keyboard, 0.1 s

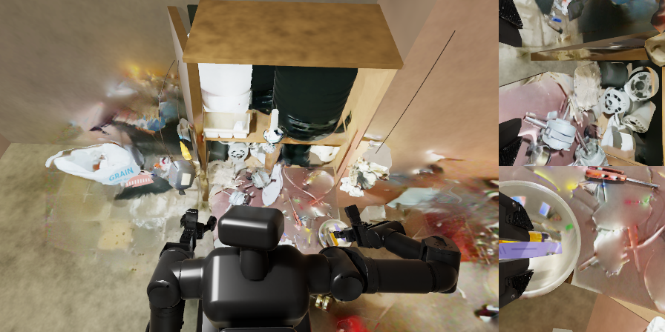R 444 1303 469, -12 91 39, 96 0 29, 20. L -226 1208 524, 9 58 81, 99 2 -13, 82. Camera 1389, 0 83 55, 100 0 0

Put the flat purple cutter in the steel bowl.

R> x20
